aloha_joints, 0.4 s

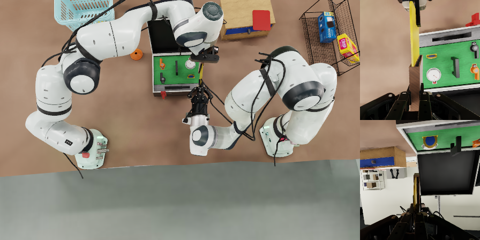R joints 49 27 49 -135 -88 67 -21, 225 -99 228, 99 -11 0, 11 99 4, 4. L joints -33 42 -45 -73 34 104 110, 352 -118 252, 7 -1 -100, 15 99 0, 17. Camera -156 16 1217, 20 0 -98, -6 -100 -1
[-0.583, 0.734, -0.790, -1.270, 0.599, 1.822, 1.924, 0.19, 0.863, 0.471, 0.851, -2.353, -1.538, 1.171, -0.371, 0.04]

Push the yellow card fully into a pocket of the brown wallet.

[-0.588, 0.732, -0.796, -1.277, 0.596, 1.822, 1.922, 0.00, 0.870, 0.506, 0.814, -2.344, -1.555, 1.143, -0.323, 0.00]
